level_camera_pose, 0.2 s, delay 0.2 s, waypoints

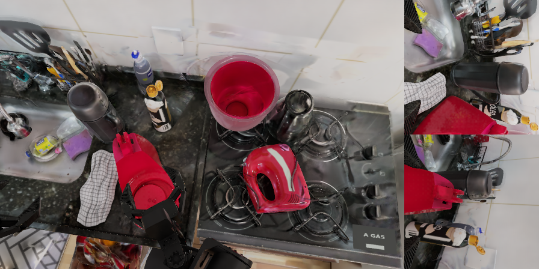R -150 738 168, -43 28 86, 89 -4 46, 95. L -452 767 134, 32 57 76, 91 3 -40, 95. Camera 953, 0 94 34, 100 0 0
R463685292457528586589496546095 L387692284532557576591503460095

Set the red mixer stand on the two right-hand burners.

R460689283458534584589500545095
